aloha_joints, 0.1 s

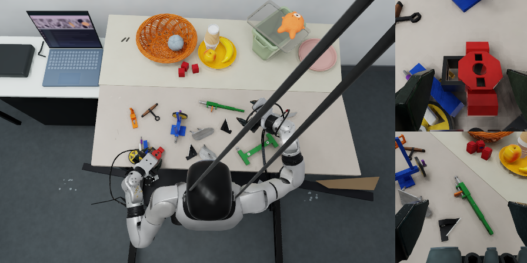R joints -37 -60 -11 -17 45 61 47, 326 -144 193, 57 66 -49, 77 -64 3, 82. L joints 33 29 31 -39 -3 16 -51, 186 219 30, 74 -36 -56, -59 -75 -30, 71. Camera -37 39 1046, 31 0 -95, 1 -100 1
[0.576, 0.512, 0.540, -0.680, -0.051, 0.281, -0.886, 0.87, -0.643, -1.049, -0.197, -0.292, 0.778, 1.065, 0.815, 1.00]

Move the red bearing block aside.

[0.553, 0.504, 0.500, -0.638, -0.023, 0.253, -0.867, 0.87, -0.643, -1.049, -0.197, -0.292, 0.778, 1.065, 0.815, 1.00]
